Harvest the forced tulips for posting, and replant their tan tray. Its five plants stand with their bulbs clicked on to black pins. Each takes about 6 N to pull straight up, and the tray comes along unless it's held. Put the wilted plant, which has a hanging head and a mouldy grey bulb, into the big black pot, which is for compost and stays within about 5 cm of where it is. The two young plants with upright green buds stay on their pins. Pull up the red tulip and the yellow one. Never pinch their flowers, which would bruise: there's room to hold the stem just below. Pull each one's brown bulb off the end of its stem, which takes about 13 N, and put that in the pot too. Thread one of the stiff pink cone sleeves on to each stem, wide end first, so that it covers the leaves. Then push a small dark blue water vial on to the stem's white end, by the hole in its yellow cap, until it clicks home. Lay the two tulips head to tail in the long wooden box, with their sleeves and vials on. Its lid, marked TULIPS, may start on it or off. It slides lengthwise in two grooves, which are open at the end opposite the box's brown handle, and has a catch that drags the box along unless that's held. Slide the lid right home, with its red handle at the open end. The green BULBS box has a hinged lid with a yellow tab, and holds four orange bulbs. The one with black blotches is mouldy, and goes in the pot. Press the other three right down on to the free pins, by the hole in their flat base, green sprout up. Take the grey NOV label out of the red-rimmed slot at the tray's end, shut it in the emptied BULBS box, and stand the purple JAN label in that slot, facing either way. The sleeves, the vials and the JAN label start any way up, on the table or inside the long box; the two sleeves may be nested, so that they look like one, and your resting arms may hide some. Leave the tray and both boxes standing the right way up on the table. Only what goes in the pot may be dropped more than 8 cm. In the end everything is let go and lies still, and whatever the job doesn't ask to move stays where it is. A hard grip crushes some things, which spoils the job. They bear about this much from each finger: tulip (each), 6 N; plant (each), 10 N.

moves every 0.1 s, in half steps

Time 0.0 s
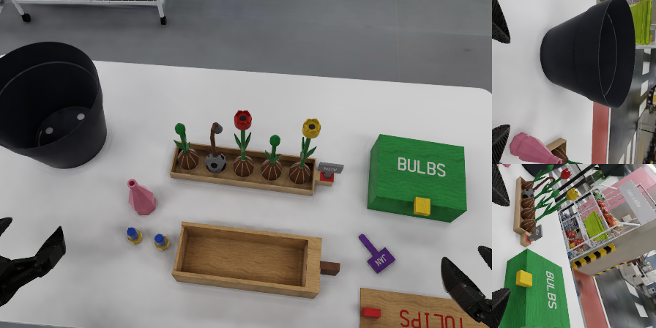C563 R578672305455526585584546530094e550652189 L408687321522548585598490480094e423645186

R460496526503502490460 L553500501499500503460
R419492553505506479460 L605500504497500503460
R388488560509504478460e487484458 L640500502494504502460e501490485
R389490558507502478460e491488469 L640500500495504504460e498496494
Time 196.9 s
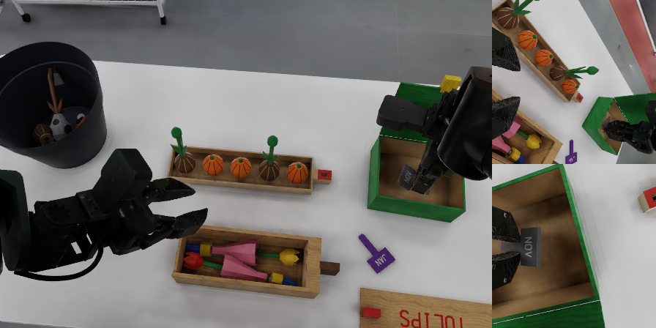C563 R583705342503600498543500590011e590599272 L479671320561567543557500418034e371617251

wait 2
R497500499500498500514
R497500499500498500512
R500500500500500500509
hold
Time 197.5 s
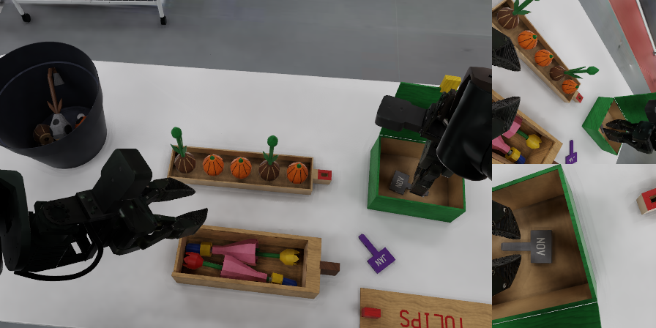C563 R583705342503600498542500591021e590599272 L479671320561567543557500418034e371617251

hold
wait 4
R500460500
R500418500
R502396506
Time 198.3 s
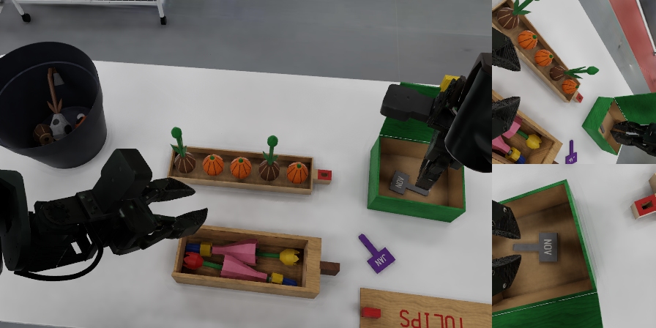C563 R583695342503600498543501590021e593594271 L479671320561567543557500418034e371617251

R503398503
R507394508505506502500
R510388516508512506500e526462478
R511384519509516507500e521466480
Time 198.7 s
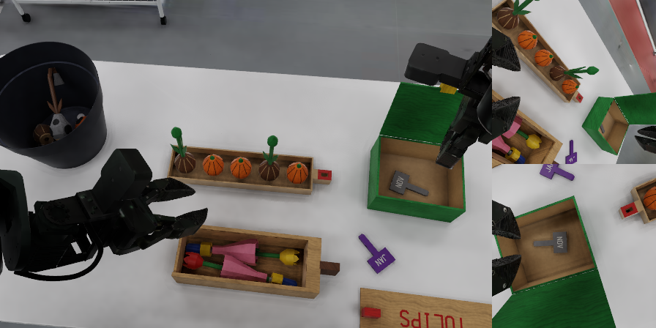C563 R584675343501600500547499588021e597585268 L479671320561567543557500418034e371617251

R510384522509516507500
R526398544515528514479
R539414565523540517479
R555450580527552522486
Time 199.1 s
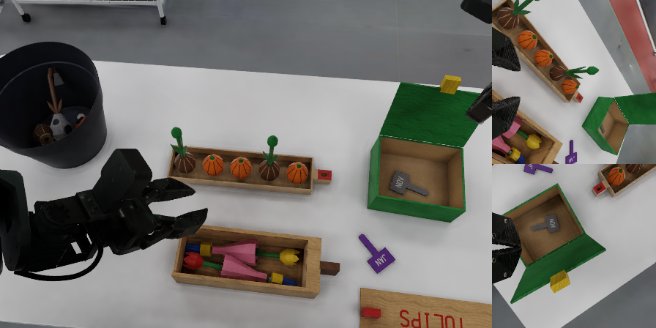C563 R590653354492599515567494574000e599580267 L479671320561567543557500418034e371617251

R557480590528556526500
R555514585524558528500
R549530580526556527500
R527550558518540521500e474554517
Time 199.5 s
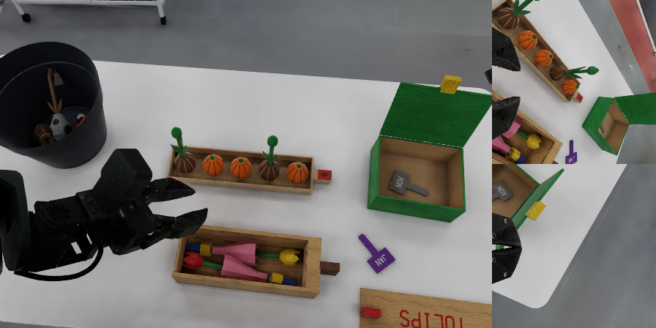C563 R602655372486591539591497541000e594586270 L479671320561567543557500418034e371617251

R509562539510524516500e472550518
R489564529505510507500
R489558523
R492532513
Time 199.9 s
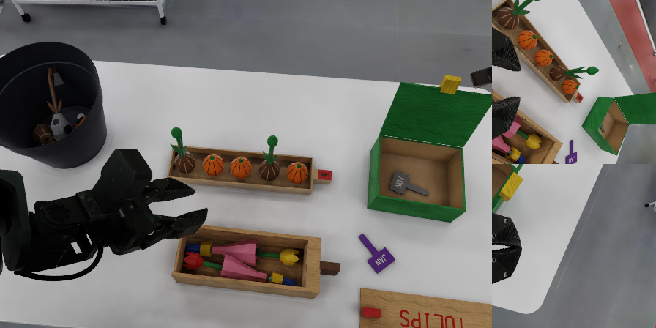C563 R602666378485589543594499534000e588593274 L479671320561567543557500418034e371617251

R496512501
hold
hold
hold
R493494475
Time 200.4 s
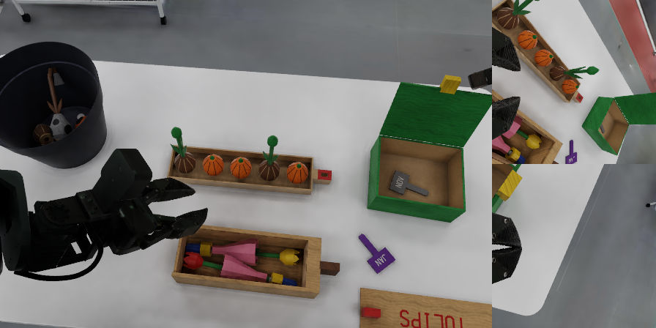C563 R601667377485589543594500534000e589593274 L479671320561567543557500418034e371617251

R489486451
R492482435
R489482432
R491488456
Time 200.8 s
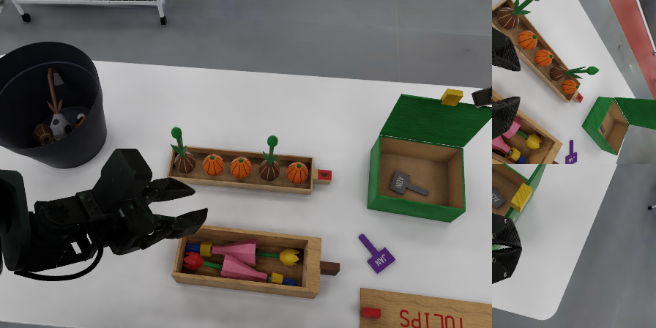C563 R599663366485589543594500534000e601596262 L479671320561567543557500418034e371617251

R493496456
R489500438
R496502451
R494508453
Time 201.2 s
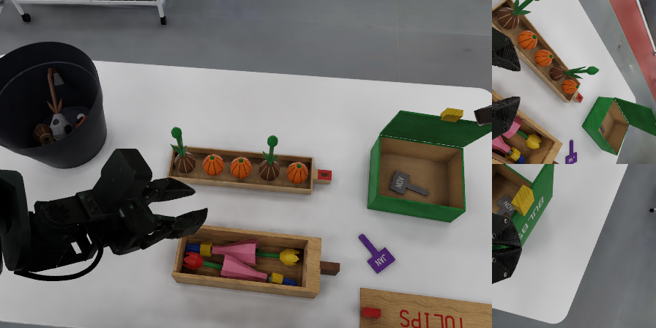C563 R597663356485589543594500534000e606598253 L479671320561567543557500418034e371617251

R489514438
R496512453
R495518455
R491528444
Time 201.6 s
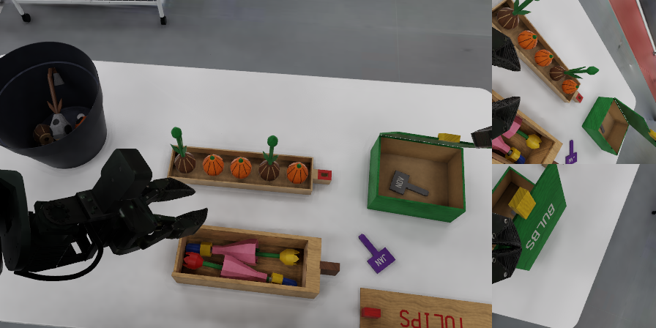C563 R595666346485589543594500534000e610600245 L479671320561567543557500418034e371617251

R496524457
R497530461
R492540454
R497536461
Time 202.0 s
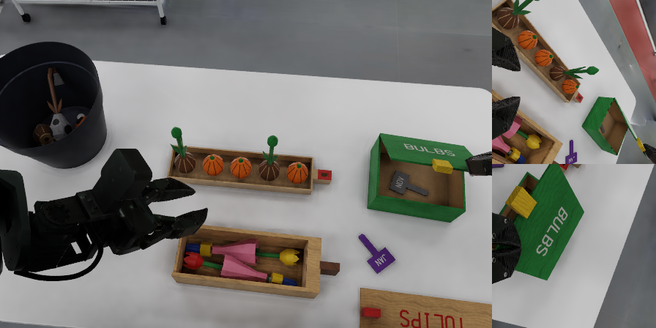C563 R594673338485589543594500534000e614601236 L479671320561567543557500418034e371617251

R497538467
R495546468e510494469
R497542467
R498538477
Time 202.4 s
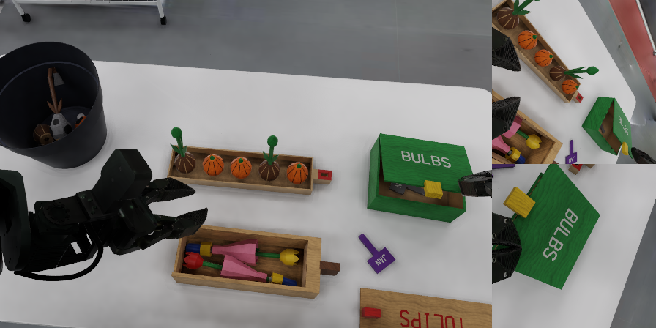C563 R593680333485589543594500534000e615600232 L479671320561567543557500418034e371617251

R499538485
R500540481
R501532485
R501520491
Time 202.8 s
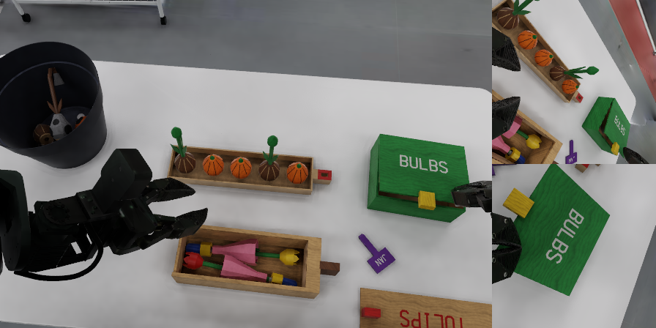C563 R592687331485589543594500534000e615601230 L479671320561567543557500418034e371617251

R502516493
R502516495
R502518495
R501516496
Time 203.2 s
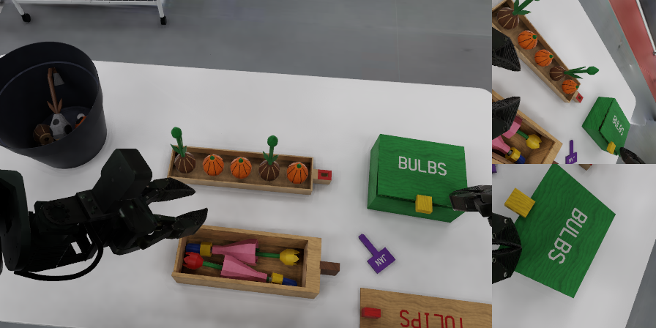C563 R593690330485589543594500534000e615602229 L479671320561567543557500418034e371617251

R499516496
R501516496
R501514497
R499508498
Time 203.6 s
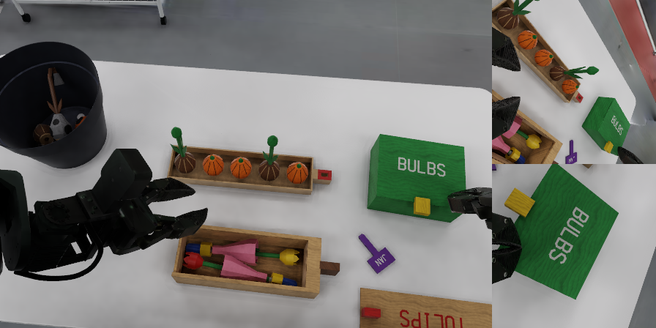C563 R593691330485589543594500534000e615602229 L479671320561567543557500418034e371617251

R499506496
R499506496
R499506496
R499506496
R499506496
R499504496
R499504496
R499506496
R499506496
R499504496
R499504496
R499506496
R495480493501490496500
R490456491504480492500
R487454492511458482500
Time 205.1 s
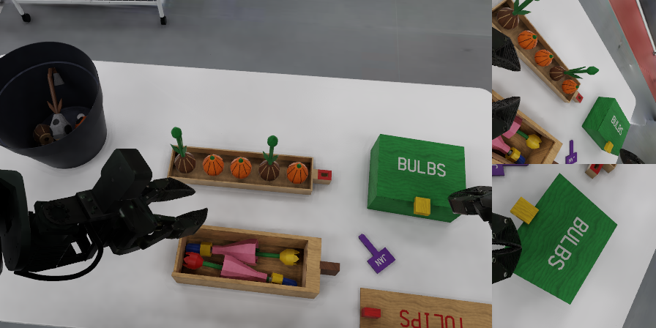C563 R591687329484589543589494545000e616599228 L479671320561567543557500418034e371617251

R482470489516440473500
R471484478515434471524
R476486474515434469524
R476486474515436469520
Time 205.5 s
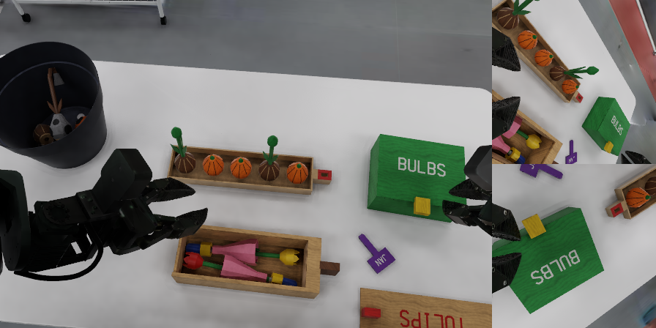C563 R586682326482587546555470578019e618592222 L479671320561567543557500418034e371617251

R477486476515436471508
R475488477514436472500
R479492476513436470500
R475494477515436469500
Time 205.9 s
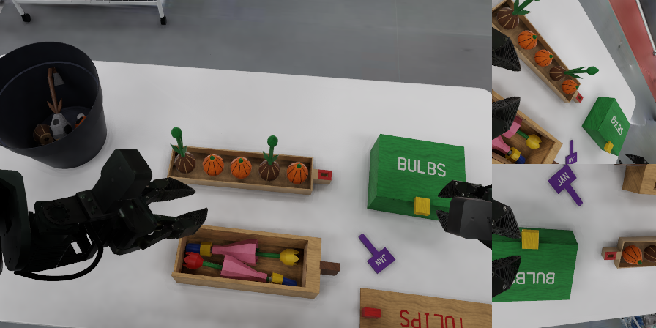C563 R581680322478586547505453588023e619587218 L479671320561567543557500418034e371617251

R477498476515438471500
R474504475515436471500
R481508477515438469500
R479512476515438469500
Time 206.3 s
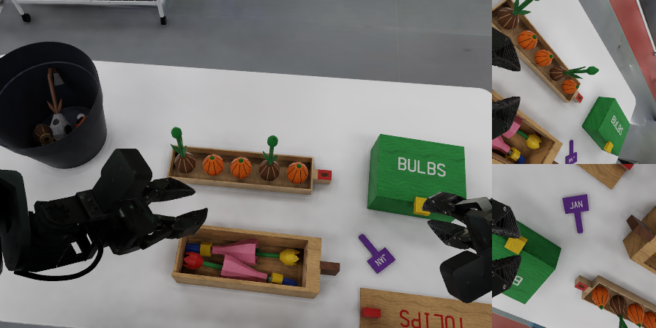C563 R575681318475585545454448572023e619586217 L479671320561567543557500418034e371617251

R477514476517438469500
R473518478517438471500
R469522477515438471500
R469522479515438471500
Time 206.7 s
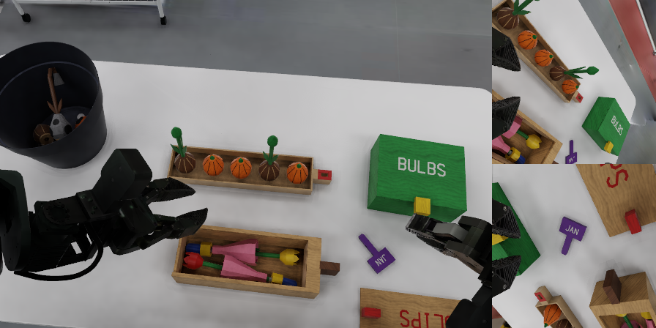C563 R569686312473586543417457534023e619588218 L479671320561567543557500418034e371617251

R467520480518436473500
R468520481519436470500
R466520480517436471500
R471522485518436473500
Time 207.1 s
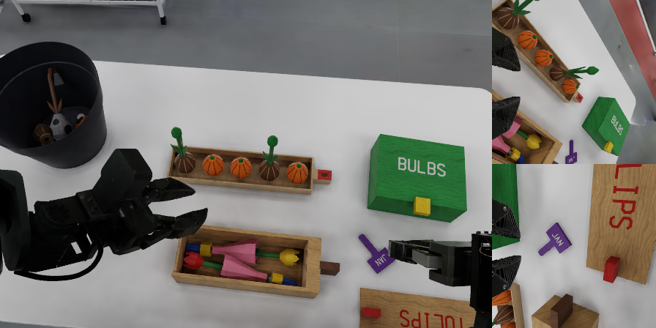C563 R563691307472587541404476485023e619592220 L479671320561567543557500418034e371617251

R480522492520438472500
R488526496519438470500e494530502
R491528499520438472500e494530500
R496514501512466485500
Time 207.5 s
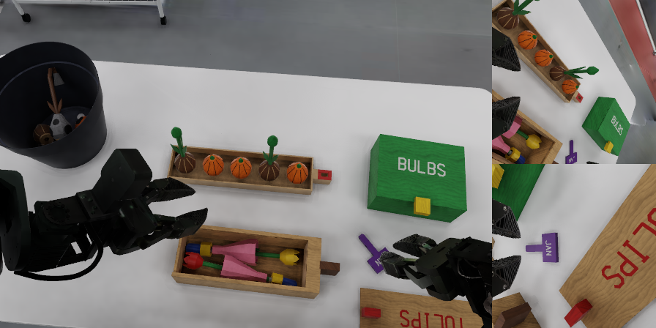C563 R561696307472587541416498446023e618596221 L479671320561567543557500418034e371617251

R497502497503492497500
hold
hold
R503498503
R501496504
R501498502
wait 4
R495520510
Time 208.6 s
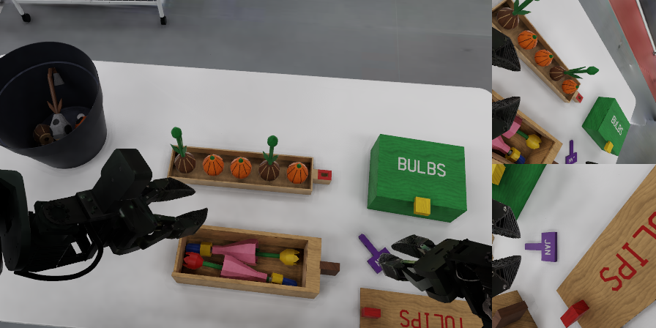C563 R561697307472587541418500443023e617597221 L479671320561567543557500418034e371617251

R491536516
R489536510
R494530506
R496528506
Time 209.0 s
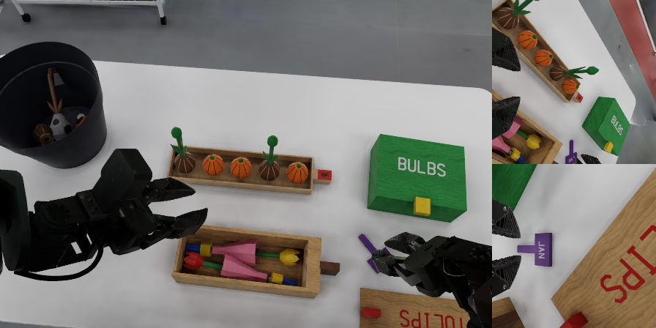C563 R560704310472587541418501443023e616603223 L479671320561567543557500418034e371617251

R494526502
R494522500
R496518499
R496514501
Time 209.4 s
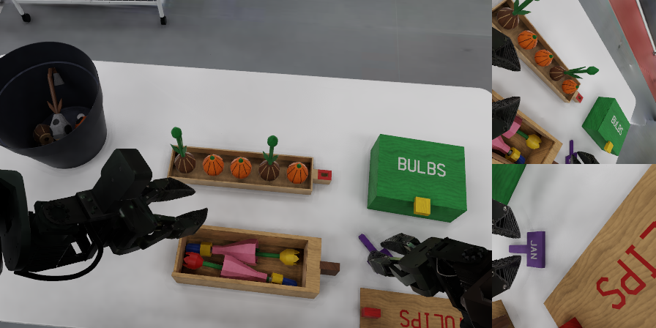C563 R559707310472587541418500443023e615606224 L479671320561567543557500418034e371617251

R496514501
R494516502
R494516500
R496510499
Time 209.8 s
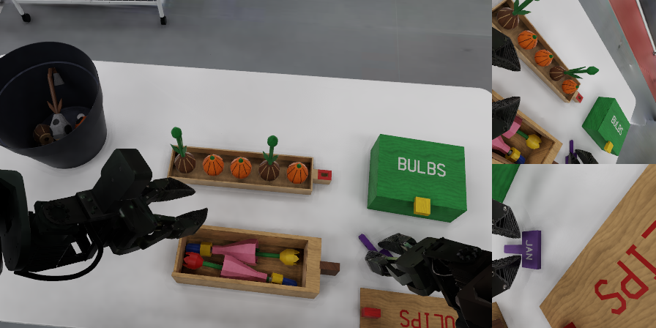C563 R559709311472587541418500443023e614608224 L479671320561567543557500418034e371617251

R497506499
hold
hold
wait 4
R499502498500502500477
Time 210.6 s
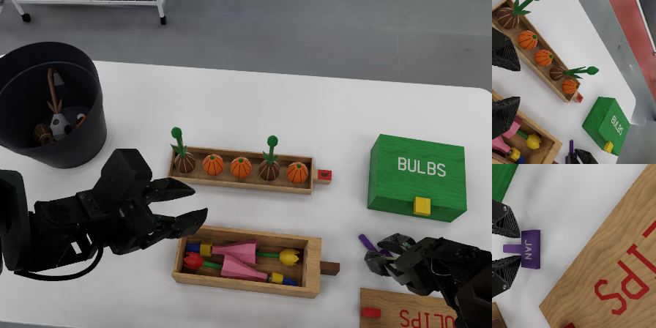C563 R558710311471586542418500443020e614608224 L479671320561567543557500418034e371617251

R499502498500502500476
R501502496498500501484
R501502496497500499490
R501502496499500498490
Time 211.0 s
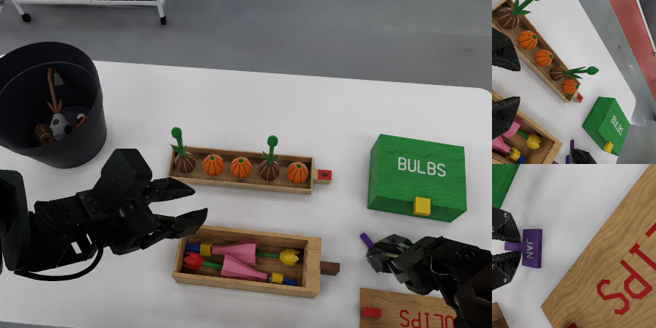C563 R558710311472586542418500443011e614608224 L479671320561567543557500418034e371617251

R501502496500500500490
R501476496496512506490
R501448497491524510490
R502432512489544518490
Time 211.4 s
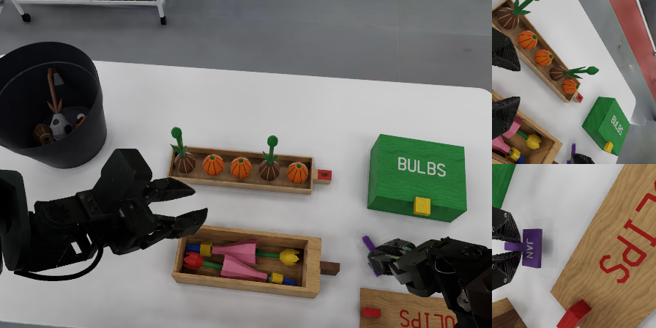C563 R558704309472587540411492455011e615605223 L479671320561567543557500418034e371617251

R502432518488558527490
R501446516488562534490
R503456520490562533490
R500464519491562535490
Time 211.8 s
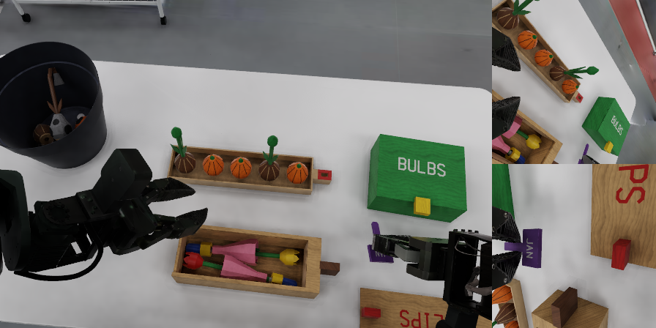C563 R557694312470584545406466501011e617601220 L479671320561567543557500418034e371617251

R495464521492560537490
R496466518490560537490
R496464518490560537490
R495466517492560537490
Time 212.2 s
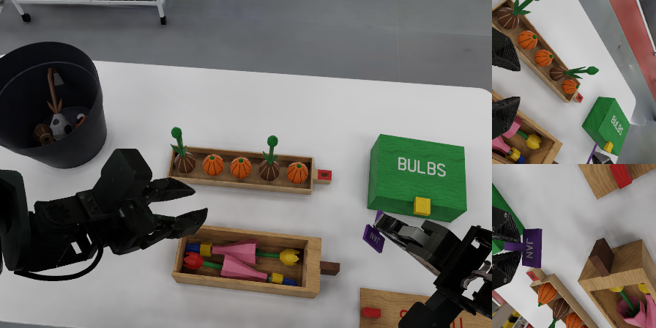C563 R556688316469579554430443543011e618597217 L479671320561567543557500418034e371617251

R491468518492560537490
R488472519491558541490
R486474522494556542490
R485480524495556542490e488546485
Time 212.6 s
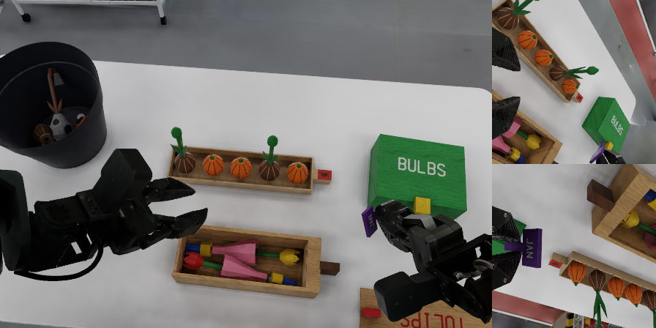C563 R555683320472573562475432569011e617600215 L479671320561567543557500418034e371617251

R483484525496556544490e481564483
R484490527497556547490
R485492531499556547490
R484496533499556547490
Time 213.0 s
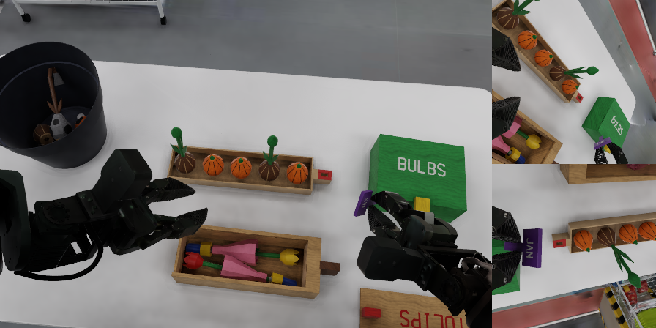C563 R553683325476567570522433571011e612613212 L479671320561567543557500418034e371617251

R483498536502556548490
R485500537503556550490
R488504534503556550490
R493504534502556548490
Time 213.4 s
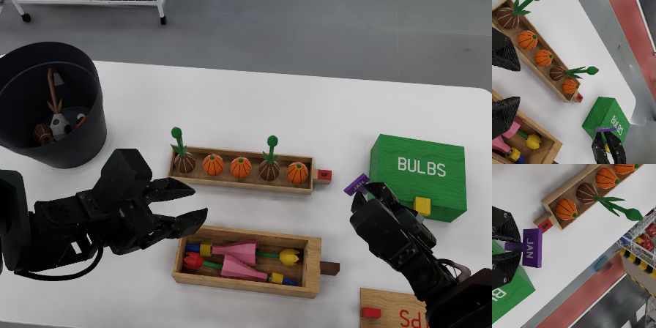C563 R549685332486559580574453548011e593637207 L479671320561567543557500418034e371617251

R491504535502556548490
R492508537504558549490e351584486
R492516537507558551490e344568489
R493526536511556549490
